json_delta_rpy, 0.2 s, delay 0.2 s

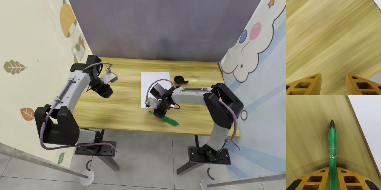R 223 -29 18, 7 20 -98, 93 -38 -2, 7. L 259 263 167, 25 -18 -95, -60 -80 0, 28. Camera -192 41 831, 56 3 -83, 6 -100 1

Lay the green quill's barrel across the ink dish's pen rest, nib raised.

{"right": {"position": {"x": 24.3, "y": -21.4, "z": 10.1}, "rotation": {"roll": 0.8, "pitch": -0.7, "yaw": -7.3}, "grip": 0.02}}
